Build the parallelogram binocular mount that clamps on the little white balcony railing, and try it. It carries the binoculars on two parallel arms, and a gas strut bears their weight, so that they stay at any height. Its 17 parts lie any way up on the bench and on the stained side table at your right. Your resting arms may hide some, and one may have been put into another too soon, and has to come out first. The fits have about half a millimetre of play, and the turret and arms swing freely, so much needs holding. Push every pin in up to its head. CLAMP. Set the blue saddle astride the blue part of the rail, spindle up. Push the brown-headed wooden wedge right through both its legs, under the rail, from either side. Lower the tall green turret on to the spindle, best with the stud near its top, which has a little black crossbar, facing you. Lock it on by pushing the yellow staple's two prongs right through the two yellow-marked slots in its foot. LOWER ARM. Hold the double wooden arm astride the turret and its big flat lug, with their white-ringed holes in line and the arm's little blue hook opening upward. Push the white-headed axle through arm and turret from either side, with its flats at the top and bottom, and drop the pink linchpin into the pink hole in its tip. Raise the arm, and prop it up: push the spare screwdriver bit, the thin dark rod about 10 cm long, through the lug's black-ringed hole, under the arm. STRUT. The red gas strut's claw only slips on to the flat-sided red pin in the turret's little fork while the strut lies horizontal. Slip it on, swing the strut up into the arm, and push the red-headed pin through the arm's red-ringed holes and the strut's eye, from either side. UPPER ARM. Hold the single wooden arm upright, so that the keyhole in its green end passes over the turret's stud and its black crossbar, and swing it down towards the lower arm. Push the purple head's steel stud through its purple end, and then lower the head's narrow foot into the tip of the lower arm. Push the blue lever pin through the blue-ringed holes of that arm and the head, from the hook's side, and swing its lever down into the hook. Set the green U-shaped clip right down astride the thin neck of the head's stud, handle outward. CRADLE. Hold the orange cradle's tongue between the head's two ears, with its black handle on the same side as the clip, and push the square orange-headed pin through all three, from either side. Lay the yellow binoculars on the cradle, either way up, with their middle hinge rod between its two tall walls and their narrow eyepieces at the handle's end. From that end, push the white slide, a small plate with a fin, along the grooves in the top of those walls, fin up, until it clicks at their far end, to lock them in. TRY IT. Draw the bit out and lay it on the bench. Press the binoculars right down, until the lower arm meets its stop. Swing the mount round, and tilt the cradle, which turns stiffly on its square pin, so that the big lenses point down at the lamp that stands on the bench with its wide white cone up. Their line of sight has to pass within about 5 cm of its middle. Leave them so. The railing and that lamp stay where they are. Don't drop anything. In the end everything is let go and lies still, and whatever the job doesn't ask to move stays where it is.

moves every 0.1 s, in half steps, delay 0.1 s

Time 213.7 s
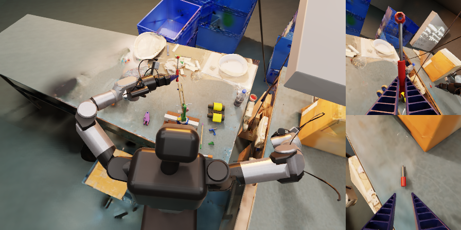C561 R684791360551578536558500419031e618690298 L509713433584516552551442436013e405685350

hold
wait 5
R509524507500504500500
R513546513
R513548509498502500500
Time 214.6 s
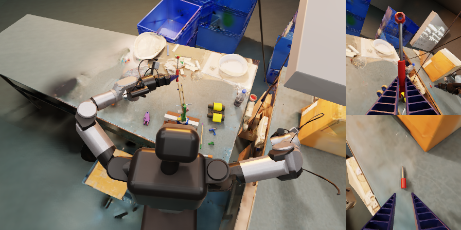C561 R684795362551578536557501418031e618691301 L509713433584516552551442436013e405685350

R514534501
R514524507
R513520509
R512516507
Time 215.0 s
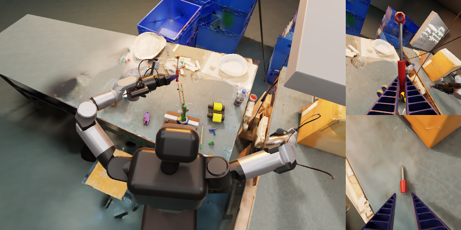C561 R687802363551579535556500417031e617697309 L509713433584516552551442436013e405685350

R510512505500502500500
R508510505
R506508504
R506510504
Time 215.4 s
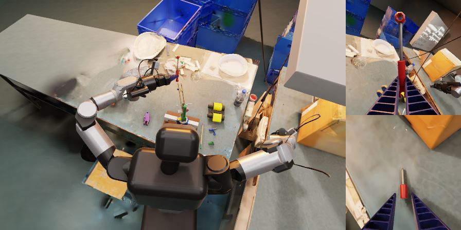C561 R689805364551578535556500417031e617702310 L509713433584516552551442436013e405685350

R506510506
R506510504
R504504502
hold
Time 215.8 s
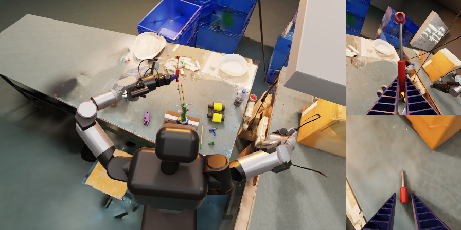C561 R690806365552578534556500417031e617705311 L509713433584516552551442436013e405685350

hold
hold
R498500500500500500468
R498500500500500500468
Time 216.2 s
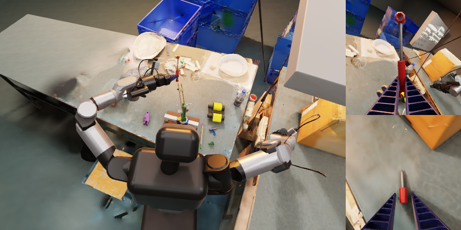C561 R690806365552578534555500417024e617705311 L509713433584516552551442436013e405685350

R498500502500500500482
R498500502500500500487
R498500500500500500487
R500500500500500500487
